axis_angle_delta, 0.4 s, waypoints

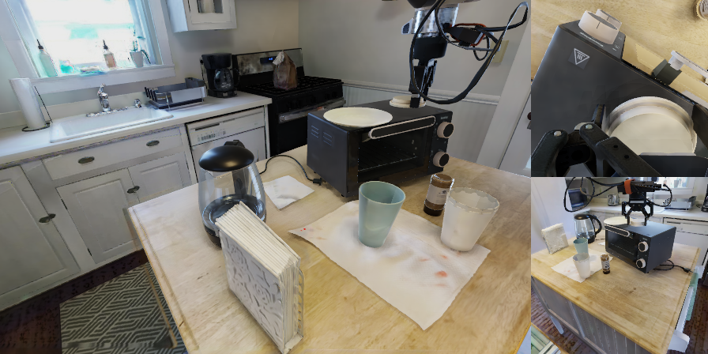R 602 -282 235, -3 0 -100, -19 98 1, 80. Camera 297 484 422, 70 -53 -48, -62 -78 -6

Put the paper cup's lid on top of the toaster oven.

position: 1.1 -0.3 -2.1; rotation: -0.01 -0.82 0.58 1.5; gripper: 6.9
